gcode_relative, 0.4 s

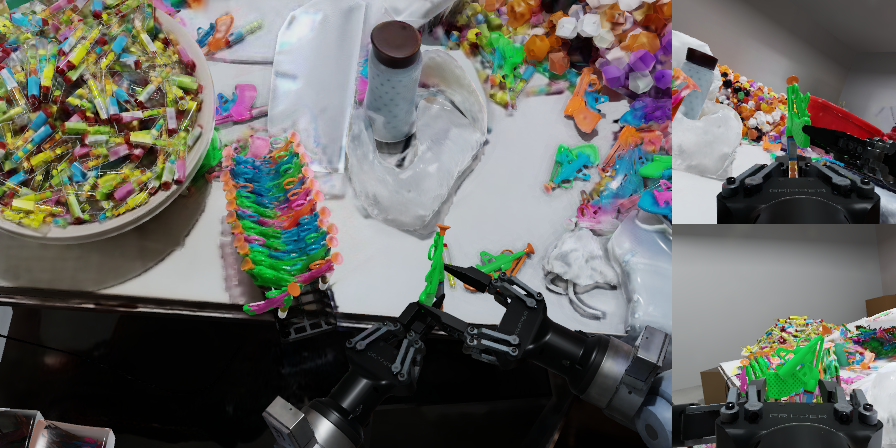R 538 -51 124, 39 92 5, 91 -38 -14, 57. L 540 -53 91, 83 -56 6, -54 -77 35, 10. Camera 112 24 1093, 46 4 -89, 9 -100 0

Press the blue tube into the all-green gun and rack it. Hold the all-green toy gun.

T1 G91 G1 X-9.2 Y5.6 Z4.5 A2.0 B-14.9 C2.7 S21.1
T2 G91 G1 X-0.5 Y7.7 Z6.1 A3.0 B-13.6 C2.9 S0.0
